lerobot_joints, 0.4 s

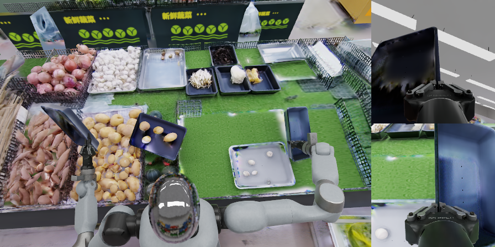R joints 34 5 -98 60 78 -21 -36, 481 -708 112, 62 8 -78, 7 -100 -5, 5. L joints 92 -54 -51 -91 -73 -29 36, 494 484 316, 85 -7 53, -26 -92 28, 5. Camera -128 -30 1363, 53 -2 -85, -6 -100 -1
{"right_j1.pos": 33.9, "right_j2.pos": 5.0, "right_j3.pos": -98.4, "right_j4.pos": 59.6, "right_j5.pos": 78.3, "right_j6.pos": -21.2, "right_j7.pos": -35.8, "right_grip.pos": 4, "left_j1.pos": 92.1, "left_j2.pos": -53.9, "left_j3.pos": -51.2, "left_j4.pos": -91.3, "left_j5.pos": -73.3, "left_j6.pos": -29.1, "left_j7.pos": 36.0, "left_grip.pos": 5}

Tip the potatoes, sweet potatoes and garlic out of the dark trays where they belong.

{"right_j1.pos": 17.4, "right_j2.pos": 15.7, "right_j3.pos": -95.3, "right_j4.pos": 48.2, "right_j5.pos": 73.8, "right_j6.pos": -19.8, "right_j7.pos": -25.6, "right_grip.pos": 0, "left_j1.pos": 89.1, "left_j2.pos": -53.3, "left_j3.pos": -44.3, "left_j4.pos": -97.2, "left_j5.pos": -56.5, "left_j6.pos": -26.1, "left_j7.pos": 28.7, "left_grip.pos": 0}
